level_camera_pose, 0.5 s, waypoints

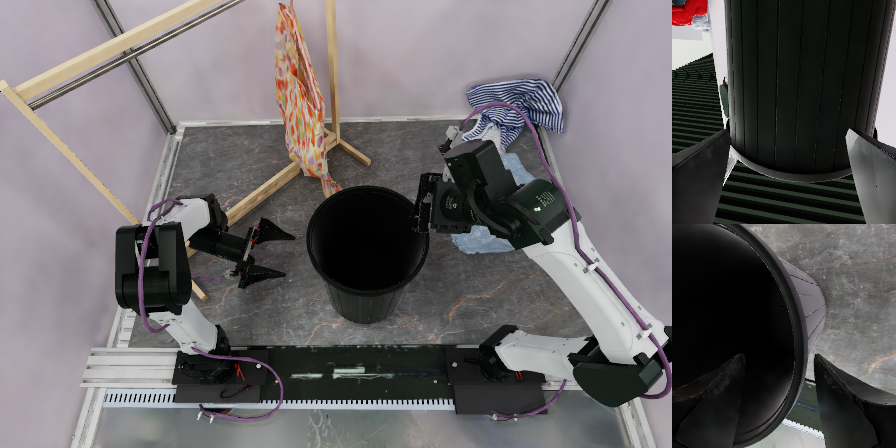R 139 662 387, -37 74 56, 93 35 14, 50. L -143 790 377, 92 36 -18, 18 4 98, 84. Camera 963, -3 87 50, 100 4 0
R535665347463574556593535514050 L464697344592536482518504598084

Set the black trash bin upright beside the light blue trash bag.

R535665349470570565595523520050 L464698344592536482517505598084
